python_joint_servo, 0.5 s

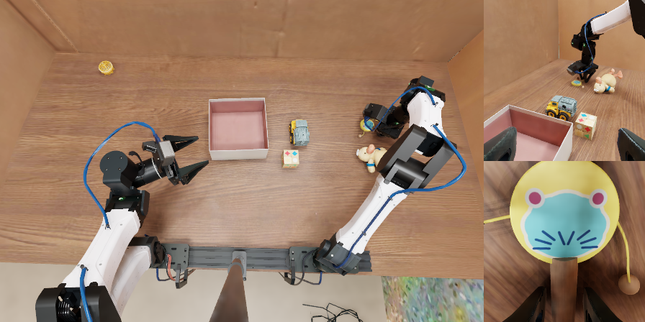R joints -29 143 120 -61 3 -89, 438 -503 15, 6 -10 -99, 86 -50 10, 26. L joints 3 59 18 38 68 2, 254 109 247, 43 -90 -1, -90 -43 2, 68. Camera 26 3 843, 32 0 -95, 2 -100 1
right.servo_j([-0.503, 2.504, 2.094, -1.069, 0.051, -1.545])
right.gripper.move(0.026)
left.servo_j([0.059, 1.024, 0.312, 0.665, 1.195, 0.031])
left.gripper.move(0.068)

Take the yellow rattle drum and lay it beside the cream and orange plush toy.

right.servo_j([-0.504, 2.494, 2.161, -1.148, 0.050, -1.546])
right.gripper.move(0.054)
left.gripper.move(0.070)
